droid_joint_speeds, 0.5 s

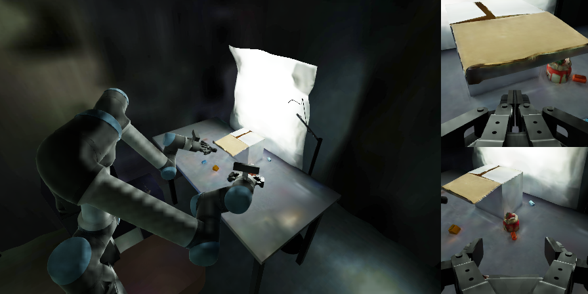R joints -219 -74 112 -150 -28 -64, 661 -337 273, 70 57 -44, 63 -78 -1, 66. L joints -205 -46 104 -212 -86 -2, 758 63 135, 84 -32 -43, -35 -94 0, 1. Camera 176 -805 873, 49 67 -57, 81 -59 0

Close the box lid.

[-0.28, -0.10, -0.13, 1.00, 0.02, -0.81, 0.00, 0.01, -0.26, -0.11, 0.38, -0.01, 0.01, 1.00]
